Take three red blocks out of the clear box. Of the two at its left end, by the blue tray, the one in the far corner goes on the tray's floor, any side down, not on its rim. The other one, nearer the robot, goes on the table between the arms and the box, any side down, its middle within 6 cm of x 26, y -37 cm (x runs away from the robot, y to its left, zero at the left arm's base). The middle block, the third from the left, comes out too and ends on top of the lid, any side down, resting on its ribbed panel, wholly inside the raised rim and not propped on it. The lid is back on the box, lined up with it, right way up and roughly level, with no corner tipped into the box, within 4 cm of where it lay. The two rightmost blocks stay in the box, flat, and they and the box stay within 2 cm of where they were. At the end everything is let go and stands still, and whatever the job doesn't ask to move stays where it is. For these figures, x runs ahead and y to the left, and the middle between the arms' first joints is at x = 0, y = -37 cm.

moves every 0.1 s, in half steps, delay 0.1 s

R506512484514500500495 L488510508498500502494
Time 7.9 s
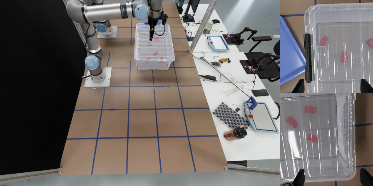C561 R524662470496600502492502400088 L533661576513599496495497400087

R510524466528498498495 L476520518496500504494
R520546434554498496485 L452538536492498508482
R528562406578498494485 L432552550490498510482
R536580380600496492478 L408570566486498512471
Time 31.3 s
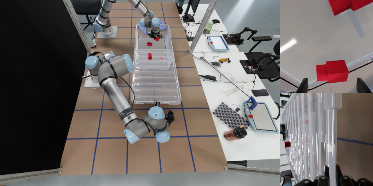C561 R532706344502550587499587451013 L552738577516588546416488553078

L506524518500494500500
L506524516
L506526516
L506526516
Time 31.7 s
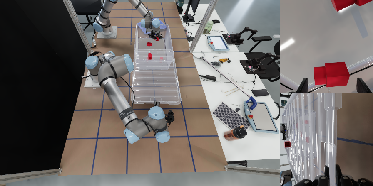C561 R532706344502550587499587451013 L553741579515588546414488550078

L506528516
L506528516
L504524514
L502518510500500500460
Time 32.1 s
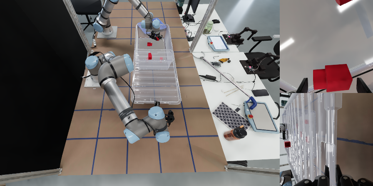C561 R532706344502550587499587451013 L553744581514588546414488550078

L502512506500500500460
L500506504500500500460
L500504502
L500502502500500500460
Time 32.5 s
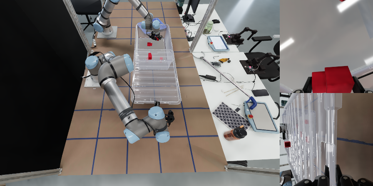C561 R532706344502550587499587451013 L554746581514588546414488550066

L500502500500500500460
L500502500500500500460
L500502500500500500460
hold
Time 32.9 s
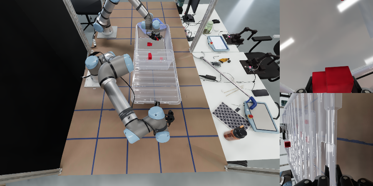C561 R532706344502550587499587451013 L554746582515587546414488550060

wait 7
L494478488
L490456476
L482408452
L480364428
L474328410
L470306400
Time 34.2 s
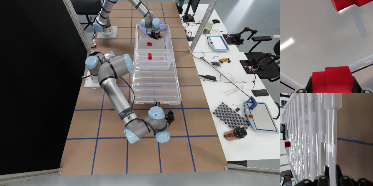C561 R532706344502550587499587451013 L552738577514588546414488550060

L470286406496490498490
L470274416494480496490
L486284474486448494490
L502296528480420492490
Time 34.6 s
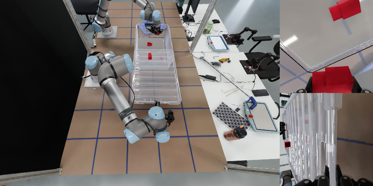C561 R532706344502550587499587450013 L549714566513588546412489547060

L522342600480392490490
L538384654480372490490
L548426692486362492490
L556460714492358494490
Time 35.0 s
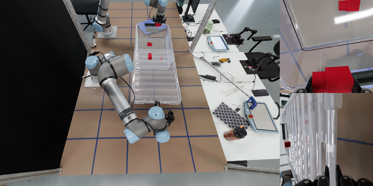C561 R532706344502550587499587450013 L551694574499591541401495510060

L560480726500356498490
L562490730506356502490
L552510732514360504490
L542528730518364508490
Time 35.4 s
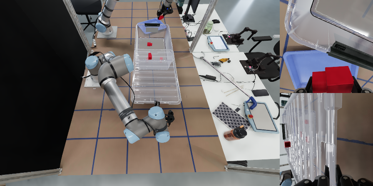C561 R532706344502550587499587450013 L558690597481592533409496459060

L508578698518392508490
L476622666516420506490
L444662626512450504490
L422690596506472502490
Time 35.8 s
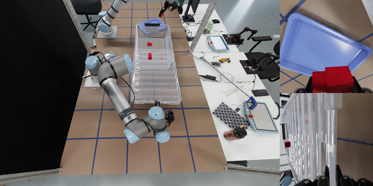C561 R532706344502550587499587450013 L562698625462589524444498417060

L410696574504486502490
L404696562502492500490
L410680550
L416664544
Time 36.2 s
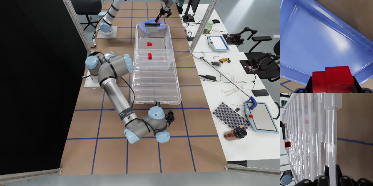C561 R532706344502550587499587450013 L552722636459588523452500412060

L430636536
L442614530
L456584522
L468562516
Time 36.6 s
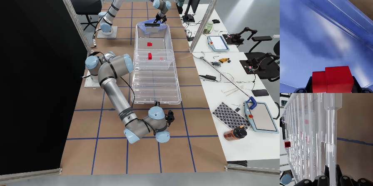C561 R532706344502550587499587450013 L543740640458588522452500412060

L480538510
L488522506
L494512504500500500521
L496506502500500500521
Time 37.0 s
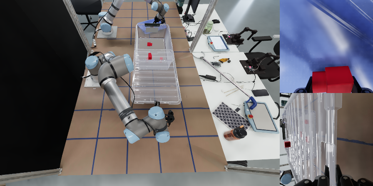C561 R532706344502550587499587450013 L540745642459588522452500412060

L498504502500500500521
L498502502500500500521
L498502500500500500518
hold
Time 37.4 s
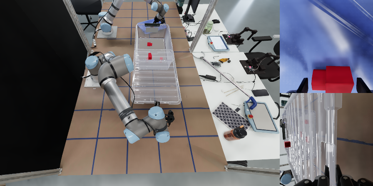C561 R532706344502550587499587450013 L540746642459588522452500412079

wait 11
L512476496
L522452490
L544408478
L562370466
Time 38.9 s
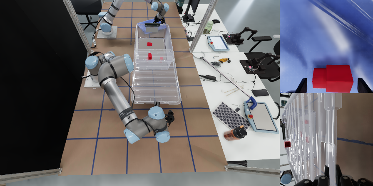C561 R532706344502550587499587450013 L540745642459588522452500412080

L576334456
L586310450
L586300434498500498500
L580298418498498496500
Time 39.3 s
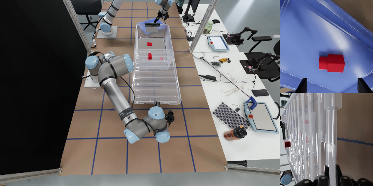C561 R532706344502550587499587450013 L550725637459588523452500412080

L552318382496492488500
L524338352496488482500
L484382320494482474492
L452416300492480468492
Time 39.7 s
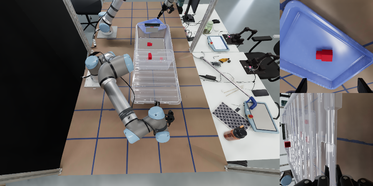C561 R532706344502550587499587450013 L557703625462590521455501411080

L428450288490476464488
L412476282488474462488
L402490280486474460491
L398498280486474460492
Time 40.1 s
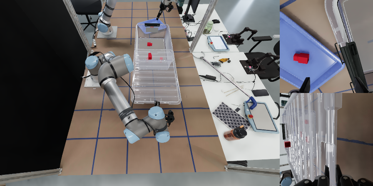C561 R532706344502550587499587450013 L550695600474596514464504407071

L396516282484474462492
L396532284484474462493
L406578306484476468493
L416618330486478472494
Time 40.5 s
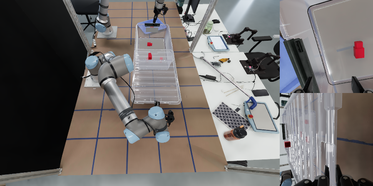C561 R532706344502550587499587450013 L538696574489599507475504403063

L438662376488484480500
L456692416492488486500
L472694450494494492500
L484690472
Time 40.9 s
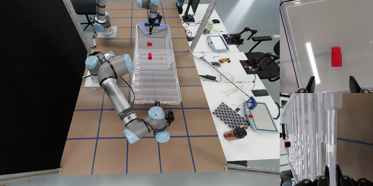C561 R532706344502550587499587450013 L531710558498600501482501402058

L490660486
L494630494
L494590496
L496556498
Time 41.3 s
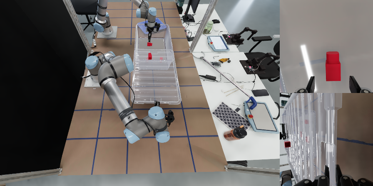C561 R532706344502550587499587450013 L529731555500600500483500401058

L496532498
L498518498
L498510500
L498508500
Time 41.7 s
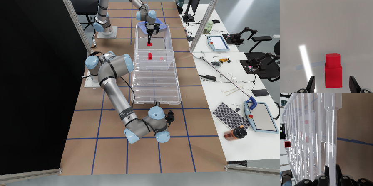C561 R532706344502550587499587450013 L529738555500600500483500401058

L498506500
L498506500
L498504500
L500504500
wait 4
L498510498500498500500
L498516496
L498522494500494500500
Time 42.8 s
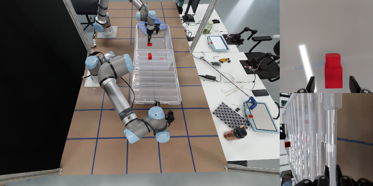C561 R532706344502550587499587450013 L529739555500600500484500401058

L496528494
L496532494
L496534496
L498534496
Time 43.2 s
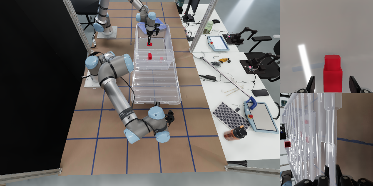C561 R532706344502550587499587450013 L529741554500600500485500401058

L498534498
L498530498
L498522498500500500460
L498516498500500500460
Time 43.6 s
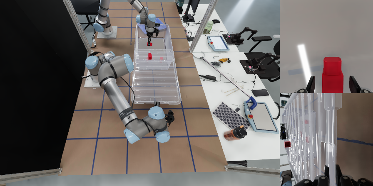C561 R532706344502550587499587450013 L529745554500600500486500401058

L498510498500500500460
L498506500
L498502500500500500460
L498502500500500500469
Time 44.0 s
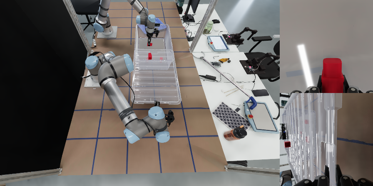C561 R532706344502550587499587450013 L529747554500600500486500401032

L498502500500500500469
L498502500500500500469
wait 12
L498476500
L498452500
L496402500
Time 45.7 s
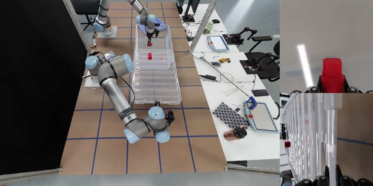C561 R532706344502550587499587450013 L529746554500600500486500401031

L500356500
L492318496
L486292494
L458284484500496500490
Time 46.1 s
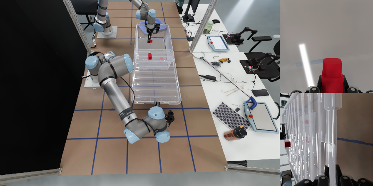C561 R532706344502550587499587450013 L528732554500600500486500401031

L430284476
L388312462500492500490
L352340450500490500490
L322386440500488500490
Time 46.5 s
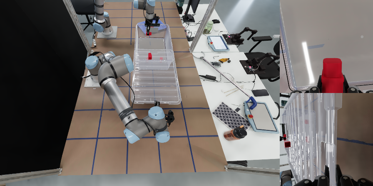C561 R532706344502550587499587450013 L521707551500600500488500401031

L300424432500488500490
L286456428500488500490
L280478426500486500490
L276500426500486500490
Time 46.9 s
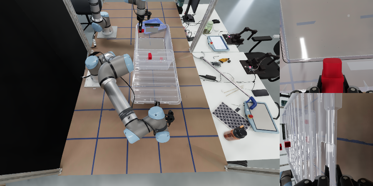C561 R532706344502550587499587450013 L502696544500600500492500400031

L276518426500486500490
L288554430500488500490
L302586434500488500490
L336630446500490500490
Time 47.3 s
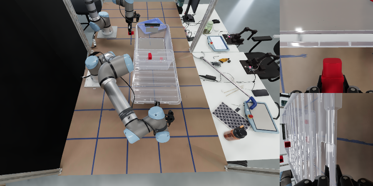C561 R532706344502550587499587450013 L476697535500600500498500400031

L364664458500492500490
L406686472
L438698484
L462688492
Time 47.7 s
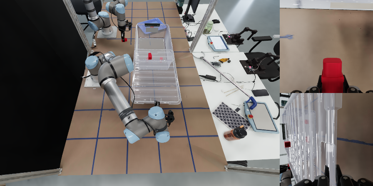C561 R532706344502550587499587450013 L457713528500600500502500400031

L478674496
L486646500
L492622500
L494592502
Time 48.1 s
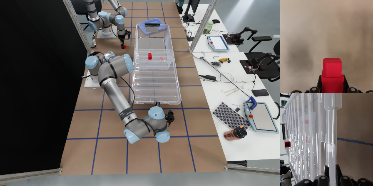C561 R532706344502550587499587450013 L453737527500600500502500400031

L496568502
L496544502
L498526500
L498514500500500500522
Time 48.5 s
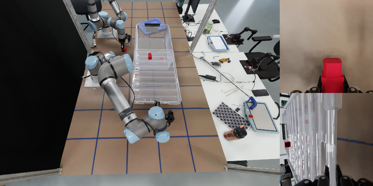C561 R532706344502550587499587450013 L452746527500600500502500400031

L498506500500500500522
L498504500500500500522
L498502500500500500522
L498502500500500500519
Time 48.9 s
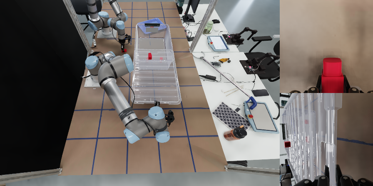C561 R532706344502550587499587450013 L453747527500600500502500400042

hold
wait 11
L500472500
L500448500
L502396500
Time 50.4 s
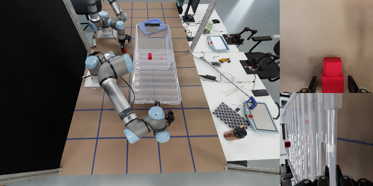C561 R532706344502550587499587450013 L452747527500600500502500400053

L502354498
L510316494
L516290488
L534278474498500500500
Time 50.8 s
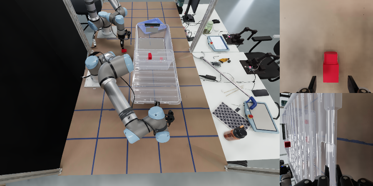C561 R532706344502550587499587450013 L453732527500600500502500400053

L550276460496500500500
L580294436492502500495
L606314416490502500494
L634358394486504500491
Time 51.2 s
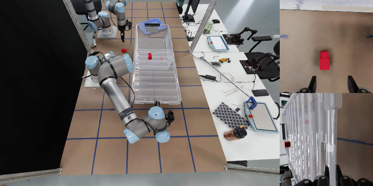C561 R532706344502550587499587450013 L457709523500600499502499400053

L656398378484504500491
L672440366484504500491
L682470358482504500493
L680494358482504500492
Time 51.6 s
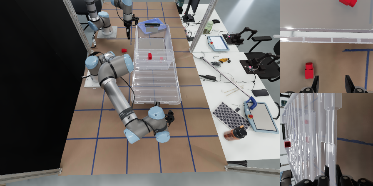C561 R532706344502550587499587450013 L476691508500600492501492400045

L676510358484504500493
L648524380486504500495
L620536400488502498500
L580532432492502498500
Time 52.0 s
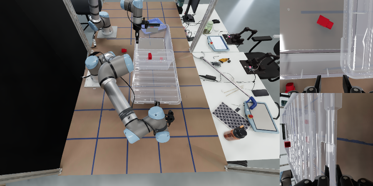C561 R532706344502550587499587450013 L496692492499599486499486401037

L550524458
L528514478
L514508490
L508504496
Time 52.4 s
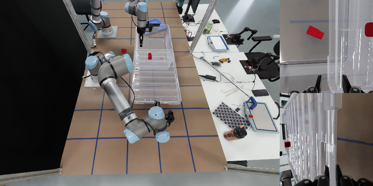C561 R532706344502550587499587450013 L504695485500599483498483401036

L504502498
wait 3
L502508498
L502516498
L502522496
L500528496
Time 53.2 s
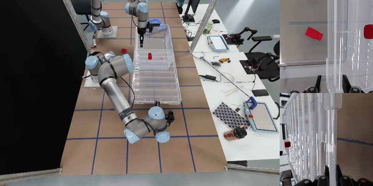C561 R532706344502550587499587450013 L505695485500598483498483402036

L498532496
L498532496
L496534496
L496534496
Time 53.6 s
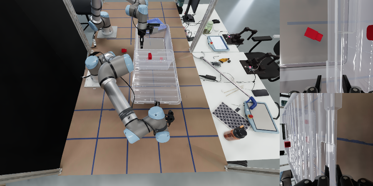C561 R532706344502550587499587450013 L505699484500598483498483402036

L496534496
L496534496
L498534494
L498532494
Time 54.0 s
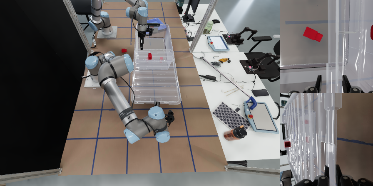C561 R532706344502550587499587450013 L505703484500598483498483402036

L498524496
L496516498
L496510500500500502464
L496506500500500502464
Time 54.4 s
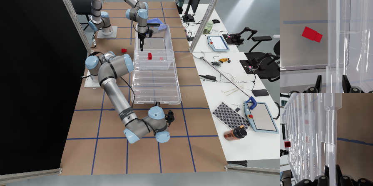C561 R532706344502550587499587450013 L505705483500598482498483402036

L496504500500500502464
L498504500
L498502502502500500476
L498502502502500500481
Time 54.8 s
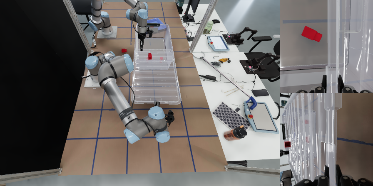C561 R532706344502549587499587451013 L505706483500598482498482402020

L498502500502500500481
L498502500500500500481
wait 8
R500480504 L498482504
R500462508 L498464510
R500450542 L498450544
R502440574 L502440576
R502452622 L502450624
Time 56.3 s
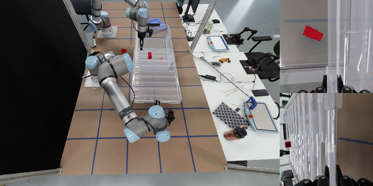C561 R532703345502549587499587451013 L505703485499598483498483402018

R504468658 L502466662
R504482686 L502478690
R504492704 L502488706
R502496712 L502494714
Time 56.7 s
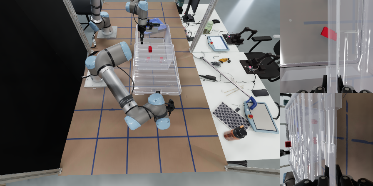C561 R533698363501549587499587451013 L505698502499598482498482402018

R502498716 L502496718
R502500718 L502498720
R502500718 L502498720
R502500718 L500498720
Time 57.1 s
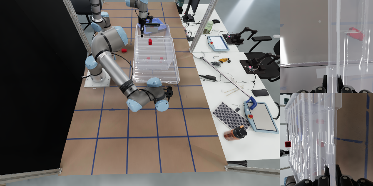C561 R534698385501549587499587451013 L506698524500598482498482402018

R502500718 L500498720
R502500718 L500498720
R502500718 L500498720
R502500708 L500498708
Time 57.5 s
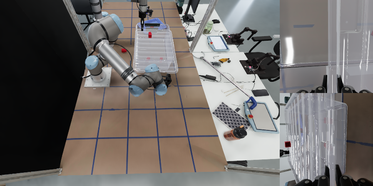C561 R534698415501549587499587451013 L507698554500598482498482402018

R502500696 L500498698
R502508672 L500506674
R502516652 L498516654
R502530616 L498532618
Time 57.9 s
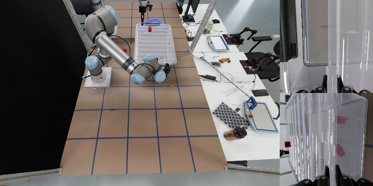C561 R535698436501550587499587450013 L507698575500598482498482402018

R500544584 L498544586
R500544554 L498546556
R500542532 L498542534
R500530516 L498530518
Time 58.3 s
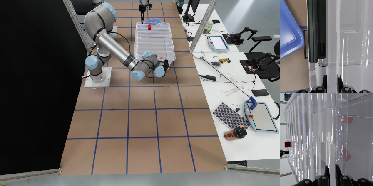C561 R535703450501550587499587450013 L507702589500598482498482402018

R500522508 L498520510
R502514504500500500534 L498512506502500500519
R502508502500500500534 L500506504502500500519
R502504500500500500534 L500504502502500500519
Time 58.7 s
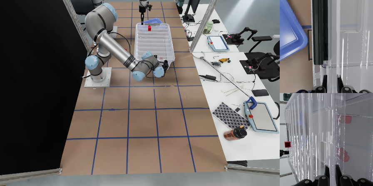C561 R535706451502550587499587450013 L507705590500598482498482402018

R500502500500500500534 L500502502502500500519
R500502500500500500523 L498502500500500500513
R500502500500500500508
hold
